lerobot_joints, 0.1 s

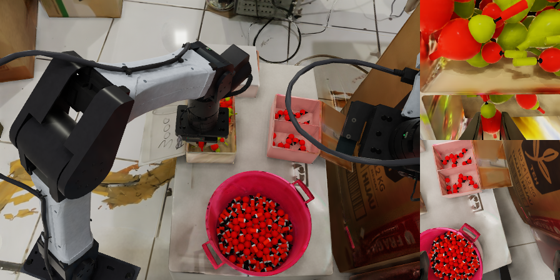R joints 15 78 98 -85 6 15, 271 -175 298, 42 0 -91, -2 -100 -1, 98. L joints -22 111 77 -58 0 -39, 317 98 43, -3 0 -100, 29 -96 -1, 16. Camera 4 0 713, 43 11 -90, 32 -95 4
{"right_j1.pos": 15.3, "right_j2.pos": 78.3, "right_j3.pos": 97.8, "right_j4.pos": -85.5, "right_j5.pos": 6.3, "right_j6.pos": 14.9, "right_grip.pos": 100, "left_j1.pos": -22.3, "left_j2.pos": 110.7, "left_j3.pos": 77.3, "left_j4.pos": -58.3, "left_j5.pos": 0.2, "left_j6.pos": -39.0, "left_grip.pos": 16}

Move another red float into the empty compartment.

{"right_j1.pos": 15.3, "right_j2.pos": 78.3, "right_j3.pos": 97.8, "right_j4.pos": -85.5, "right_j5.pos": 6.3, "right_j6.pos": 14.9, "right_grip.pos": 100, "left_j1.pos": -22.4, "left_j2.pos": 110.8, "left_j3.pos": 77.6, "left_j4.pos": -56.9, "left_j5.pos": 0.2, "left_j6.pos": -37.6, "left_grip.pos": 12}
